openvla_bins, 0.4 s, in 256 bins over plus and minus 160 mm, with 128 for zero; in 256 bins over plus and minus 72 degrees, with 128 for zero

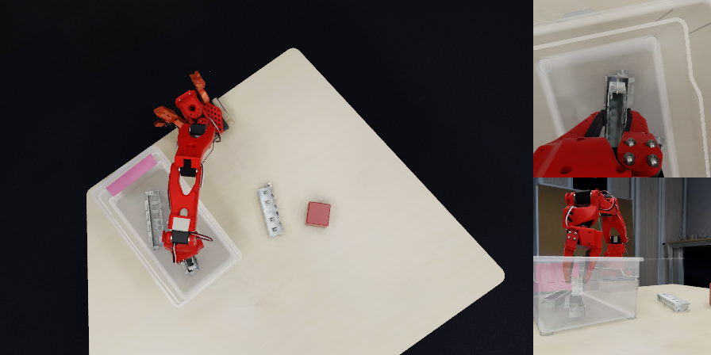R -180 172 1356, -1 32 95, -89 43 -15, 19. Camera 1436, 0 -18 -98

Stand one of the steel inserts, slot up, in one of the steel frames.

126 128 138 133 128 127 5
